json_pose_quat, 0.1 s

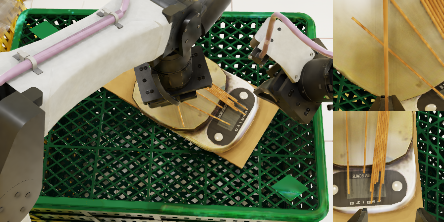R 291 -113 135, 34 53 -78, 84 -55 -1, 32. L 285 28 99, 2 -2 -100, 27 -96 2, 2. Camera -1 -7 737, 38 7 -92, 3 -100 -6
{"right": {"position": [0.291, -0.113, 0.135], "rotation": [0.164, -0.830, -0.446, -0.292], "gripper": 0.032}, "left": {"position": [0.285, 0.028, 0.099], "rotation": [0.009, 0.990, 0.139, 0.011], "gripper": 0.002}}

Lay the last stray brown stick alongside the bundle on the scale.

{"left": {"position": [0.298, 0.014, 0.095], "rotation": [0.001, 0.922, 0.388, 0.000], "gripper": 0.001}}
